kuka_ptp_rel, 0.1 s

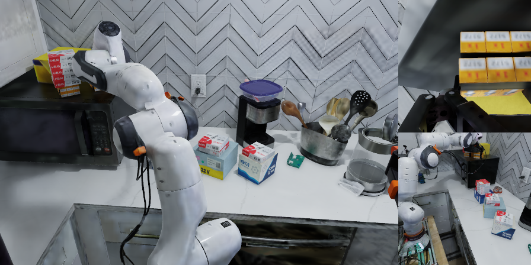R joints 31 21 -6 -71 5 138 -4, 747 376 374, 61 33 -72, -46 89 2, 73. Camera -502 21 835, 86 -5 -51, -5 -100 1

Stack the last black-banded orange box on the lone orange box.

PTP_REL {A1 0.00, A2 -0.02, A3 -0.01, A4 -0.05, A5 0.00, A6 -0.01, A7 0.19}
GRIP(86.5)
